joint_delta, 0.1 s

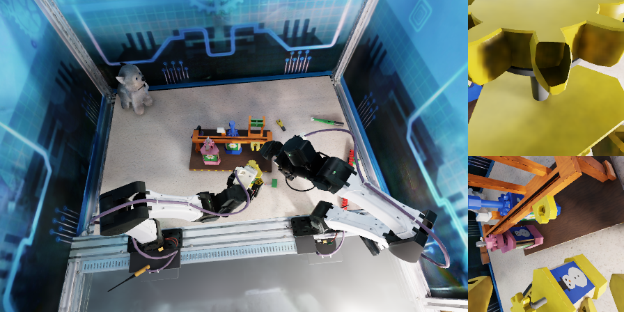R joints 46 46 48 -45 8 79, 194 -138 222, 61 43 -67, -33 -63 -70, 84. L joints -79 88 37 23 -36 -19, 170 -69 137, 71 -60 -38, -63 -77 2, 55. Camera -185 9 982, 46 -2 -89, -9 -100 -2

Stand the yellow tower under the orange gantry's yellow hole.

R500500500500500500501 L526568521575531520459
